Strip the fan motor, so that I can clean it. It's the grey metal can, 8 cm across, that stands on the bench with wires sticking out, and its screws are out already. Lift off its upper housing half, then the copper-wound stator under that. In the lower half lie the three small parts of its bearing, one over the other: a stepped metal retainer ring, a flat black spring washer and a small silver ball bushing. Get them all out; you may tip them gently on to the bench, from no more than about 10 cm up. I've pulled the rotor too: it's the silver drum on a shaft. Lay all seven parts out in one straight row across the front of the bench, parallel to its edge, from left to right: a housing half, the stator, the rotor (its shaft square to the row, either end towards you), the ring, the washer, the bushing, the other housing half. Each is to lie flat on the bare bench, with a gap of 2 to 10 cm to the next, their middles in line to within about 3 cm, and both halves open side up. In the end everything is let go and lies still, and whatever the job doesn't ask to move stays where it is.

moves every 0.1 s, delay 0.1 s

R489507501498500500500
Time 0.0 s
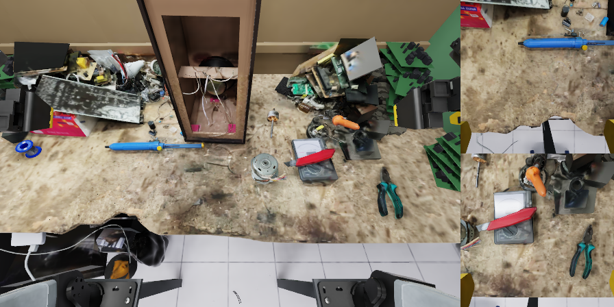C558 R584563308499589547600500502093 L405563305500588547600499502093

R479513503495500500500
R469520504493500500500
R467522506492501499500
R468525507491503499500
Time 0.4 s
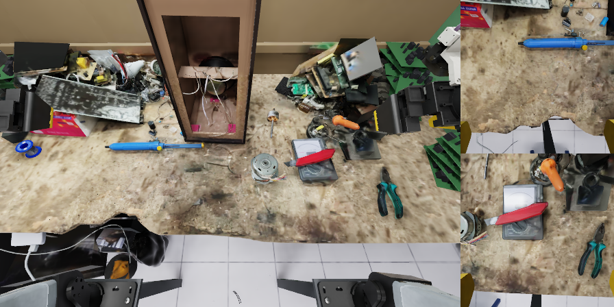C558 R576567308497591541600501507093 L405563305500588547600499502093

R481518507495505499500
R481517507495506498500
R477518507495505498500
R468522508493504498500
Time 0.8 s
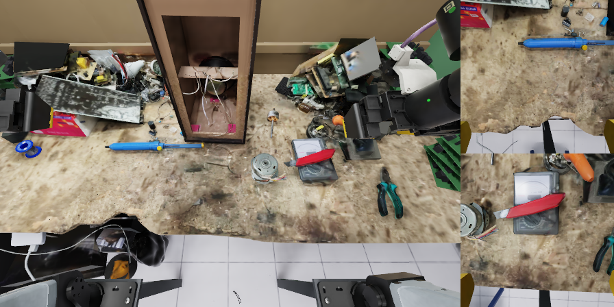C558 R567573309497594534600500507093 L405563305500588547600499502093

R477519507494504499500
R478519506494505499500
R476519506494505498500
R468523506493503498500
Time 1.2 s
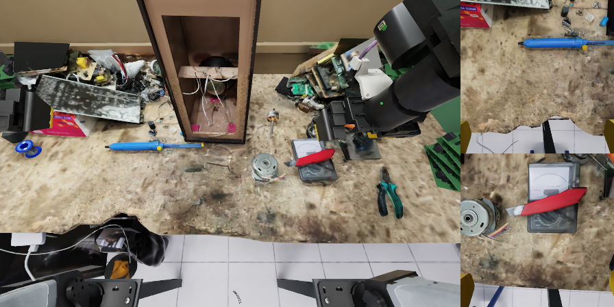C558 R558579310498596526600500507093 L405563305500588547600499502093

R475518506495503498500
R476516507495504498500
R474515507495504498500
R466519508494503499500
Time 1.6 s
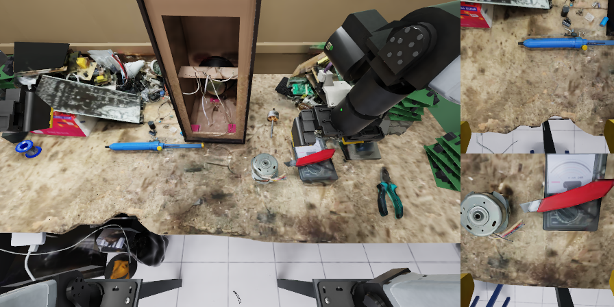C558 R548587311500598518600499508093 L405563305500588547600499502093

R474512507496503499500
R474510507496503500500
R471510508496503500500
R464515508494502500500
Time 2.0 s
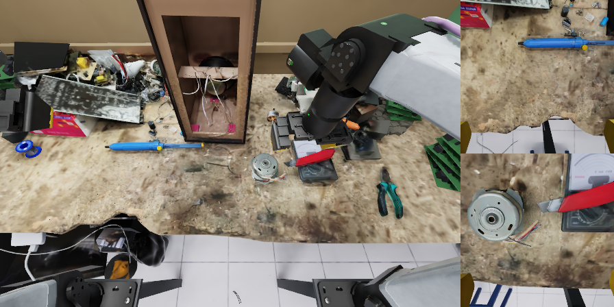C558 R539593313501599511600498508093 L405563305500588547600499502093

R472513503494502500500
R475516502494502500500
R478515501495502501500
R477516502495502501500
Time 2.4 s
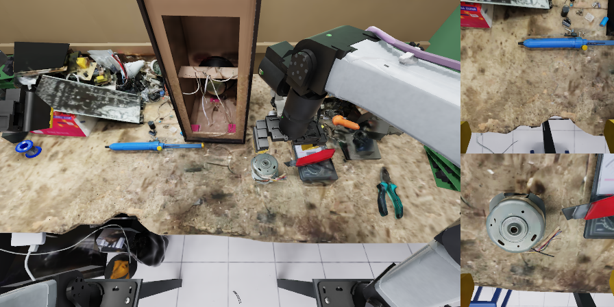C558 R531599314503600506600497508093 L405563305500588547600499502093

R478517502495501501500
R481512502495501501500
R486509502497501502500
R490508501498502502500
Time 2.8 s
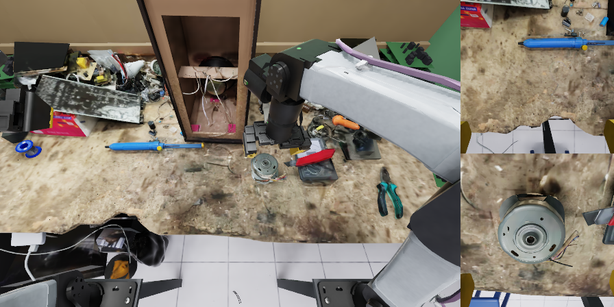C558 R526605315504600501600496509093 L405563305500588547600499502093

R493508499
R494510498497501500500
R495513496496501500500
R496516494495501499500
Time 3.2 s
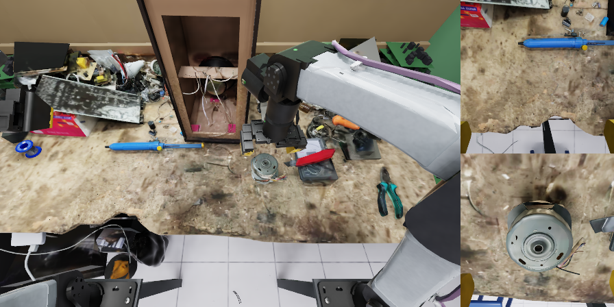C558 R524606317502600503600498508093 L405563305500588547600499502093

R496517494495500499500
R497514493495500499500
R498511493495500499500
R498509493496500499500
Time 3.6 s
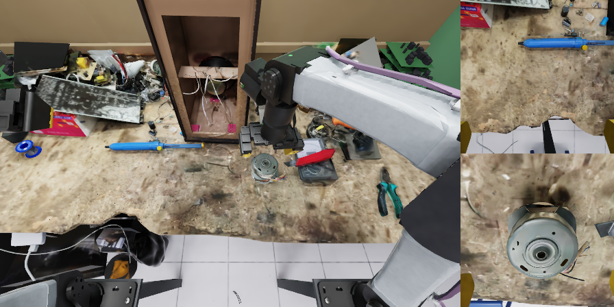C558 R523609317502600502600498508093 L405563305500588547600499502093

R499508493496500499500
R499508493496500499500
R499507493496501499500
R499506494496501499500
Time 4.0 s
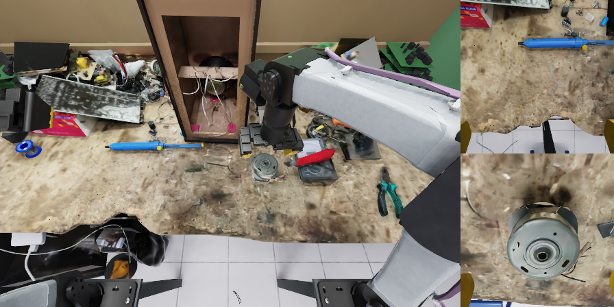C558 R523610317502600502600498508093 L405563305500588547600499502093

R500505495496501499500
R501503496
R502500496
R502498497
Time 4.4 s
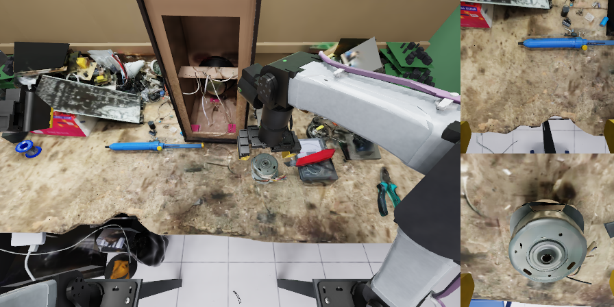C558 R522611316502600499600498508093 L405563305500588547600499502093

R503498497
R502498497
R502498498
R501498499
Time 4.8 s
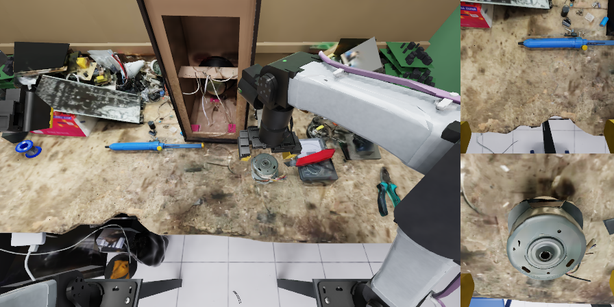C558 R523611315502600498600498507093 L405563305500588547600499502093

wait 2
R500498501
R500498501
R500498501
R500498501
R500498501
R500499501
R500498501
R500498501
R502505499501499500500
R505512497501498500500
R505519497
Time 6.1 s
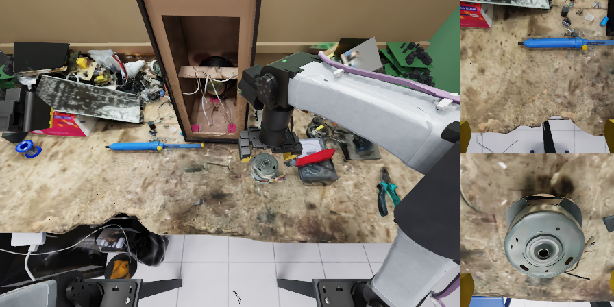C558 R523612314503600496600497507093 L405563305500588547600499502093

R502519501503498502500
R497509506505497504500
R495501508506497504500
R495496508506497504500
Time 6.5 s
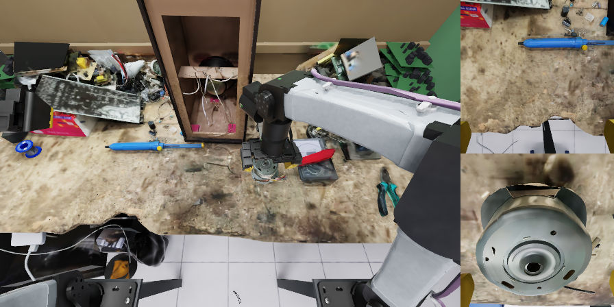C558 R525619312506600493600495508093 L405563305500588547600499502093

R497496507505498503500
R498495506505498503500
R498495505504498503500
R498495504504498502500
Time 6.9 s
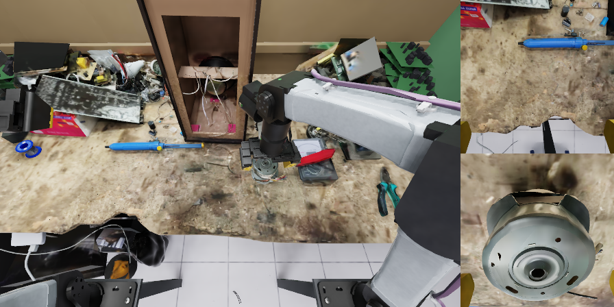C558 R525619313505600494600496508093 L405563305500588547600499502093

R498501503503499502500
R499508502
R500509501
R499509501
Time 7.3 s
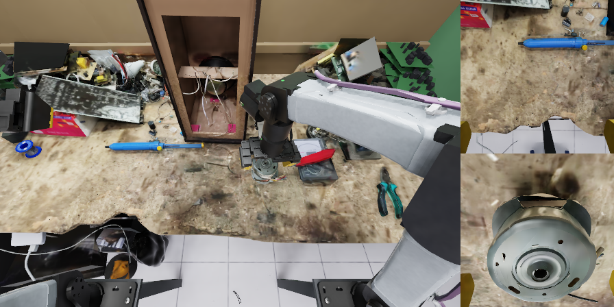C558 R524619313502600498600498510093 L405563305500588547600499502093

R499509502
R500511501
R500512501
R500512501
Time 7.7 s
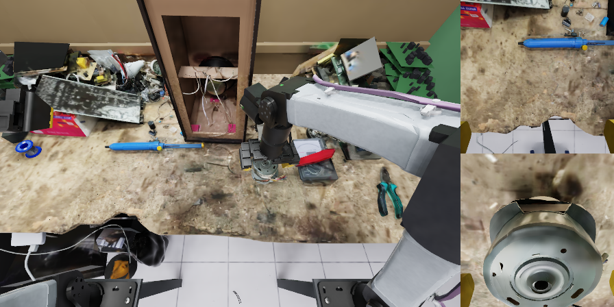C558 R524621313502600498600498510093 L405563305500588547600499502093

R500513501
R500511500
R500509500
R500507500499500499460
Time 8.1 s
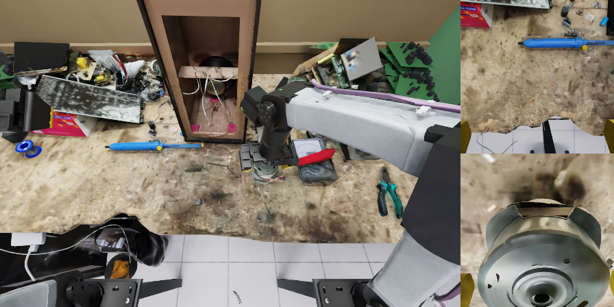C558 R524623313502600499600499510093 L405563305500588547600499502093

R500506500499500499460
R500506500498500499460
R501506500498500499460
R500506500498500499460
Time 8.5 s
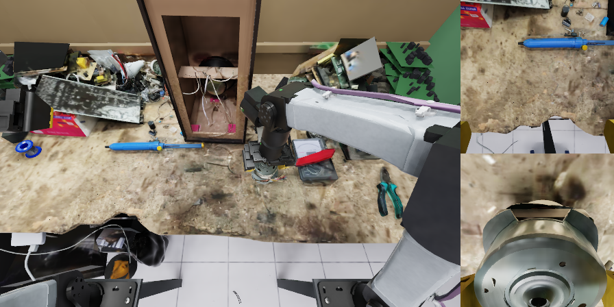C558 R524623314502600499599498510076 L405563305500588547600499502093

R500506500
R500506500
R500506500
R500505500
R500505500
R500505500
R500505500
R500505500
R500497500 L507503500499501496500
R500489500 L513507499498502492500
R501481499 L521511499497503487495
R501472499500500500490 L528514499496504483495
R500459497503497503490 L530513499496504482495
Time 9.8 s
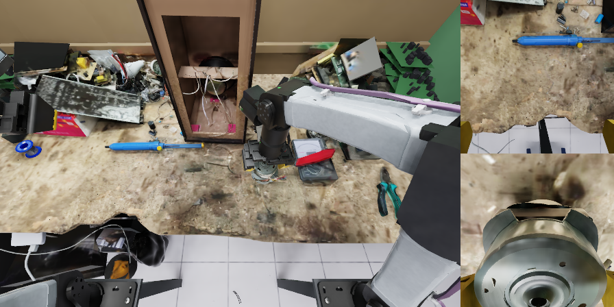C558 R524622314503600498599498510076 L407566305504589545600495501090

R500450494506495506490 L531511499497504482500
R500447492507494507490 L528509499497504483500
R497443491511491512490 L529509499497504482500
R493446492514488515490 L532509500497505481500
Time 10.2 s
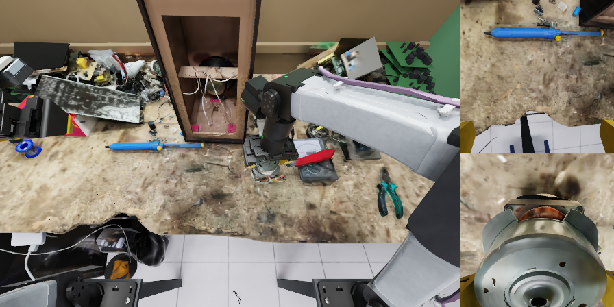C558 R523615313499600500599500514076 L413570305518589542598481498087

R490458491516485518490 L535511500497505479493
R487471492517484519490 L536511500497505478493
R484479495518484520490 L536510500497505478494
R479479501520484521490 L537508500497505478500
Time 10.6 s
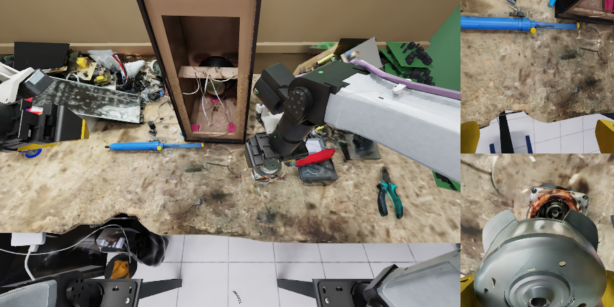C558 R523607309486599509596511527076 L421575304534587537594465496080

R476476504522483523490 L537507500497505478500
R475472506523483524490 L537507500497505477500
R474470506524483525490 L536507500497505477494
R474469506524482526490 L536507500497505477494
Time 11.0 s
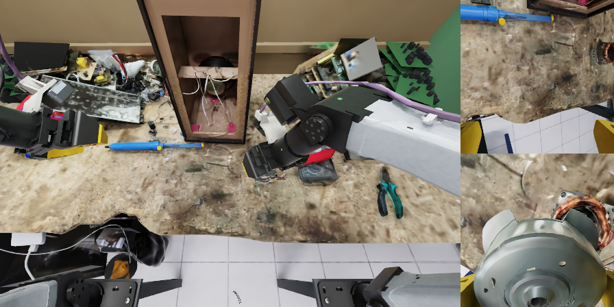C558 R519607307468593517588522543076 L430579304550581532586449494077

R474468506525483526490 L537506500497505477494
R475467507525483526490 L536505500496505477500
R474465507526482526490 L536504500496505477495
R474462507526482527490 L535504500496505477500
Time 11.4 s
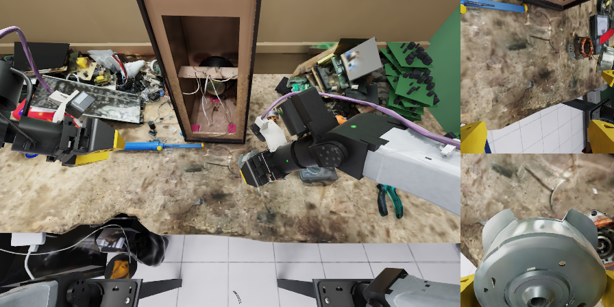C558 R514607306451585522577529557076 L437584303563573527577437493070

R474461505527482527490 L535505499496505476495
R474459504527482528490 L535504499496505476500
R474457503527482528490 L535503500496504476500
R475455503528482528490 L534502500496505476500
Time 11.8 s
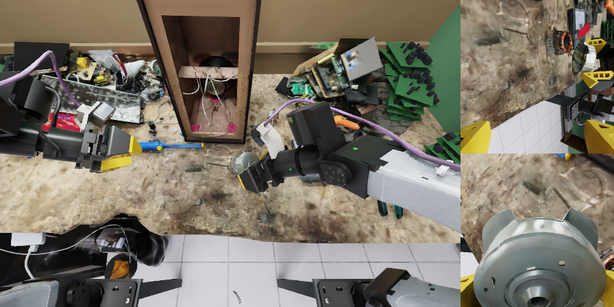C558 R509607305432569524560534573076 L447589303577560521563422493064

R476454502528481528490 L534501500496505476494
R477454501529481528490 L533501500496505476494
R478455500529481528490 L533500499496505476494
R478459498528481527490 L532499500496505476500
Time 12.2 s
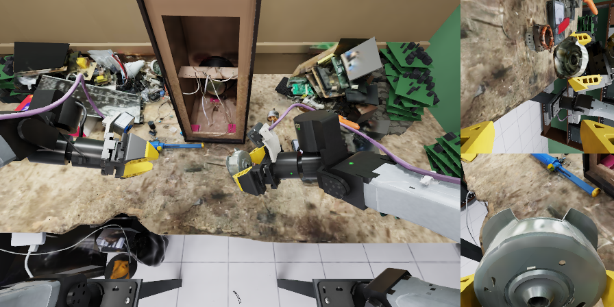C558 R503603305416550522541532586076 L456594302587546515548412495058

R479463496527481526490 L531499501496505476500
R481464495527481526490 L531498501497505476500
R483462494527481526490 L530498501497506476494
R485461493527481526490 L530496502498506476494
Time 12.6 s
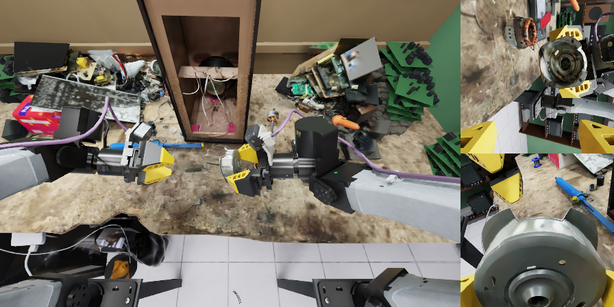C558 R498601304406532515524525594076 L464598301594533512533406499055

R488462492524484524490 L530493503499507476494
R492464491522486521490 L530491502500507477500
R496467491517491516490 L535486502502507479500
R499470492513494511490 L540485499503507481500
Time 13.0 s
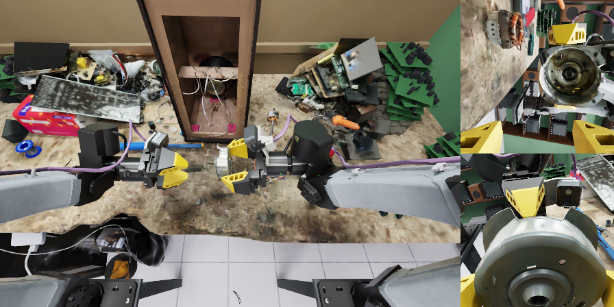C558 R492597304401511504505512599076 L473604302598515509514401506047

R501474493510496508490 L544483496504507485500
R502480494507497506490 L543482495505505489500
R502482495506498505490 L535480499506501492500
R502483496506498505490 L518480505506498494500
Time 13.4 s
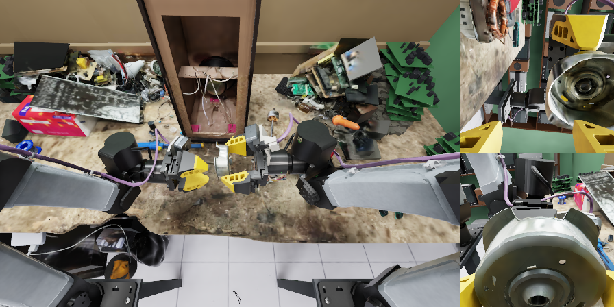C558 R492594303400506501502507600076 L486604299600504500504400507047

R502485497505499504490 L514486509505497496500
R502487498504500503490 L515491509503497497500
R502490499503500502490 L517493507503498498500
R501492499502500502490 L514493507503498498500
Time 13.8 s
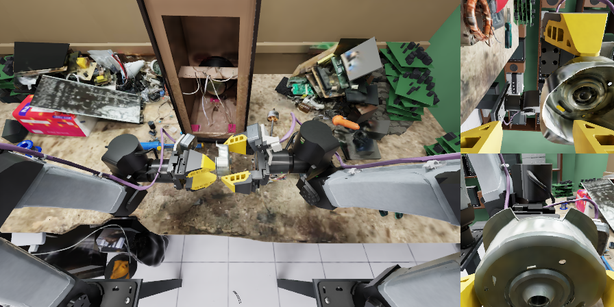C558 R492592303400504500500504600076 L491602299600501501501400505047

R501494500 L512493508503498499500
R500497500 L512494509503498499500
L513495508
L514496507
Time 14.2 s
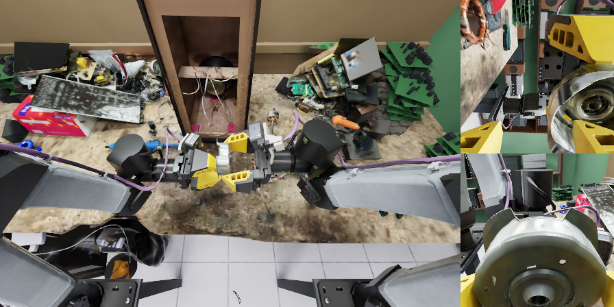C558 R492590302400502500500502600076 L493601300600501502501400503047

L512498506
L509498506
L506499506
L505498506
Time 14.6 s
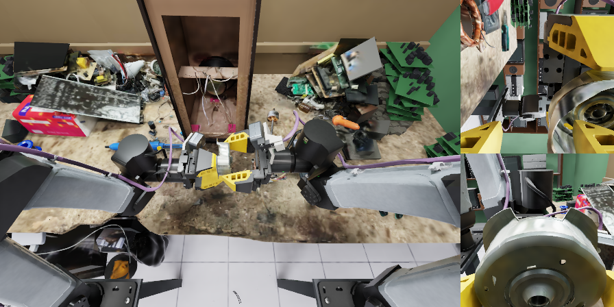C558 R492590302400502500500502600076 L496601300600501502501400503047

L505498506
L504499505
L502500503
hold
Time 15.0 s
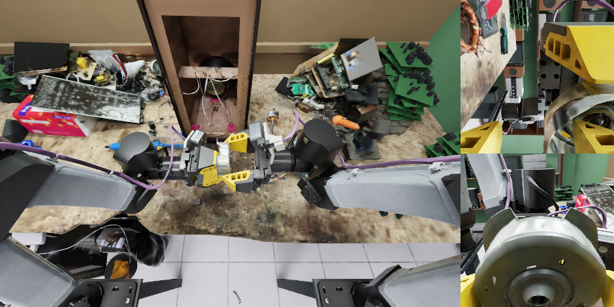C558 R492590302400502500500502600076 L497600301600500503500400502047

hold
hold
hold
hold
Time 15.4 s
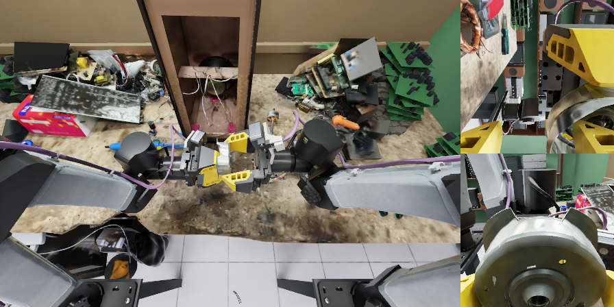C558 R492590302400502500500502600076 L497600302600501503501400503047

L500496499500501499484
L500493499500501499484
L500493499500501500462
L500494499500501500469
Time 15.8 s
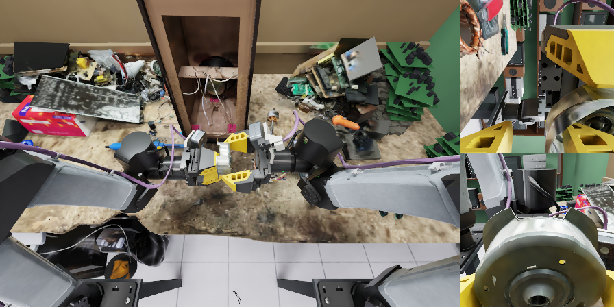C558 R492590302400502500500502600076 L497600302600501503500400502032

R500498500 L499497498499500500490
R499497500503499501490 L498497498498500500494
R499497499503499501490 L498497498498500500494
R499497499503499501490 L498497498498500500494
R499497500503500501490 L498497498
R499497500503500501490 L498497498
R500497500503500501490 L498497498
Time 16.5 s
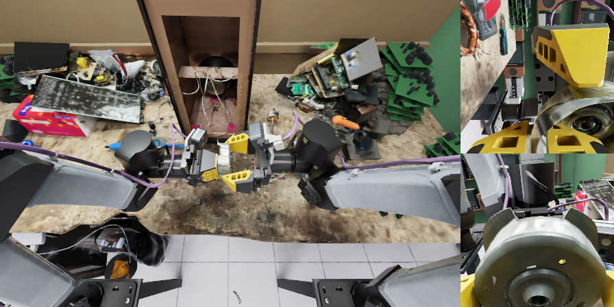C558 R493591303400503501501505600076 L497599302600500503500400501007

R500497501503500501490 L499498498
R500498501503500500490 L499498498
R499498500503500500490 L499499498
R499498500503500500490 L499499499
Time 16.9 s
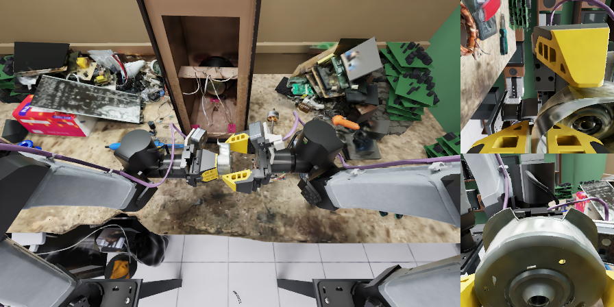C558 R493591303400502501501505600076 L497599302600500503500400501007

R500498501503500500490 L499499499
R500499501503500500490
hold
R499499500503500500518
R500499501503500500518
R500499501502500500516
R500500501496500500500 L500500500503500500494
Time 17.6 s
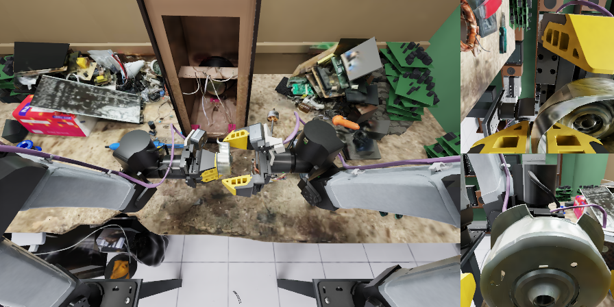C558 R492590302400502500500497600092 L497599301600501503500400506007

R500501500493500499500 L500499501505500500494
R500502500492500499500 L500499500506500500494
R513502500492500499500 L487500500506500500494
R525503501492500499500 L475500500505500501494
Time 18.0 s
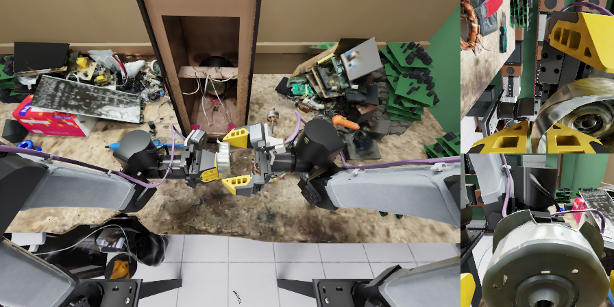C558 R493589302400501500500496600092 L497599301600501503501400506007

R531506502489505494500 L465503498504501509494
R530512500485509489500 L463506496503502516494
R521519497480511484500 L466511492502504523494
R515529500476513481500 L469520490498505526494
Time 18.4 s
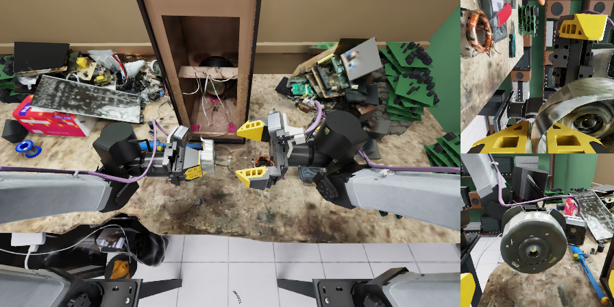C558 R501583304400503506506498600092 L486597303599509508509400501007

R512538505473516478500 L468528490495505529494
R512538510472518477500 L463530486493504532494
R512533510475519477500 L459527484494503534494
R513529509476519478500 L458523482495504534494
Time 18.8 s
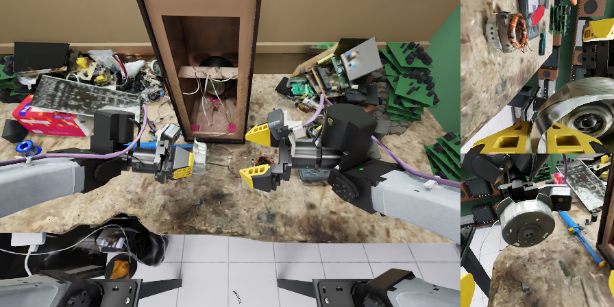C558 R504586305403518515517512598092 L480601303596528507528404501007

R514529506477519478500 L459521481495505533494
R514529505477518478500 L461520480495505531494
R514528504477518478500 L462518482495504530494
R515526503477518478500 L462515485496503529494
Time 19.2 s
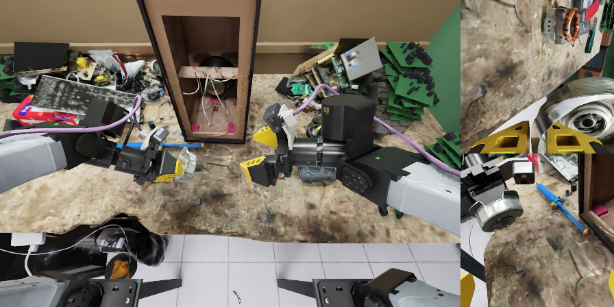C558 R507589309412540527538523590092 L466608301579561505561421502007

R516526502476519478500 L462511488497502528494
R517526501476519478500 L462509490497502528494
R517528501476519478500 L462508492497501528494
R517531501475520477500 L461508492497501529494
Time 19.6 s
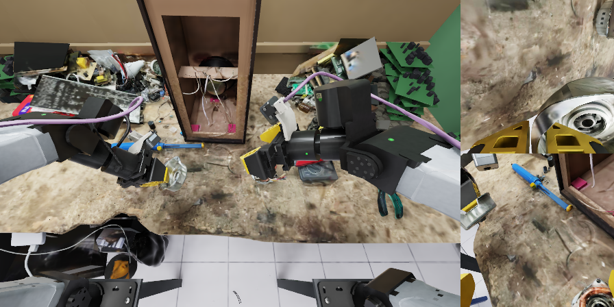C558 R510589311425557533555528579092 L456612298559581504581441501007

R518535501474520477500 L461508492497501529494
R519535500474520476500 L461508492497501529494
R521533499475520476500 L461507492497501529494
R521531498475520476500 L461507492497501529494
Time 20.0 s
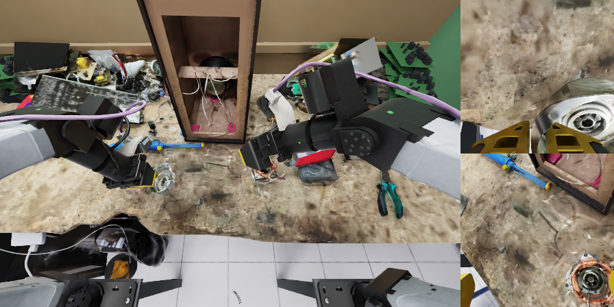C558 R513592313441574533572529564092 L444616297534594503594466503007

R521530496476519476500 L463509492497502529495
R522531495475519476500 L464512493497502530495
R522530494476519476500 L472524492496501526495
R523530493476519476500 L479537491495500523495
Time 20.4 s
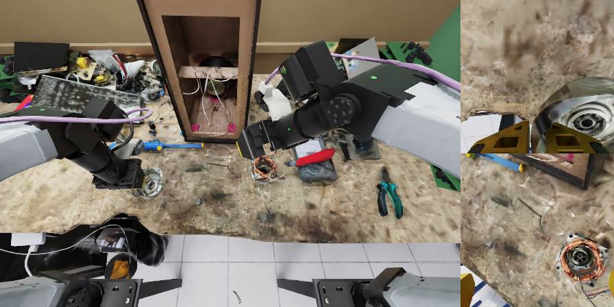C558 R515593315459587528585525547092 L435618297509599505600491501007

R521527491480515480500 L486536491494499516495
R521529490480515479500 L491532495495498512495
R522530489479516478500 L494526500498498508495
R520536491478516477500 L496520500498498506495
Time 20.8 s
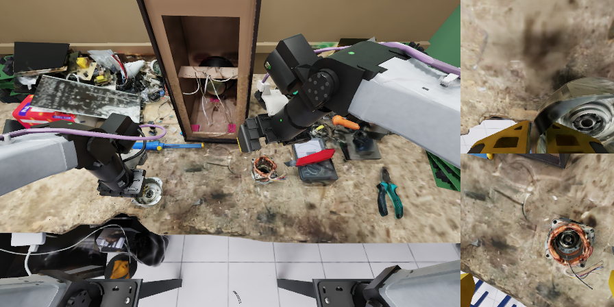C558 R518596317474594520593519532092 L431627295495600503600505499007

R520540489479515478500 L496516497496498505495
R520540487480513479500 L496511496496498504495
R518536486484510482500 L497509494495498503495
R515530487487508485500 L497509493495499503495
